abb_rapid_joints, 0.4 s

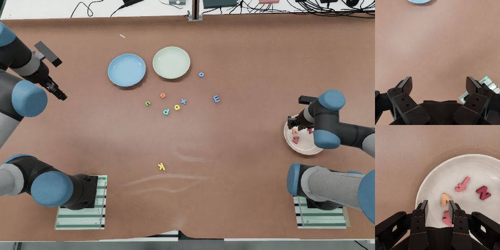R joints -192 -101 153 -142 -90 -2, 284 -445 59, 0 0 -100, -16 -99 0, 34. L joints -205 -116 116 -90 -89 18, 337 522 332, 0 2 -100, -68 -73 -2, 85. Camera -50 36 1046, 33 2 -94, 0 -100 -2
T_ROB_R: MoveAbsJ [-191.7,-100.8,152.6,-141.6,-89.8,-2.2], vmax, fine, tool0;
T_ROB_R: g_MoveTo 33.8;
T_ROB_L: MoveAbsJ [-204.7,-115.5,115.6,-89.6,-88.8,18.1], vmax, fine, tool0;
T_ROB_L: g_MoveTo 84.9;

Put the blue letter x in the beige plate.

T_ROB_R: MoveAbsJ [-165.3,-88.3,136.2,-137.9,-89.8,25.5], vmax, fine, tool0;
T_ROB_R: g_MoveTo 45.7;
